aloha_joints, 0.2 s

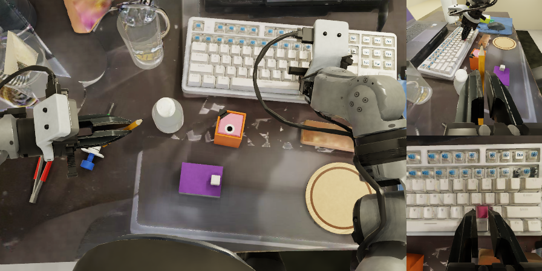R joints -56 -28 20 28 75 65 -39, 382 -139 45, 47 3 -88, 5 -100 -1, 15. L joints -8 91 -33 -11 -62 -24 -43, 230 126 151, 30 -90 -30, -95 -32 -1, 7. Camera 100 0 729, 23 3 -97, 14 -99 0
[-0.134, 1.592, -0.576, -0.187, -1.091, -0.422, -0.757, 0.08, -0.974, -0.494, 0.352, 0.482, 1.313, 1.127, -0.678, 0.19]

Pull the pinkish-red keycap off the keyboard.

[-0.134, 1.592, -0.576, -0.187, -1.091, -0.422, -0.757, 0.00, -0.961, -0.508, 0.360, 0.491, 1.301, 1.130, -0.682, 0.18]
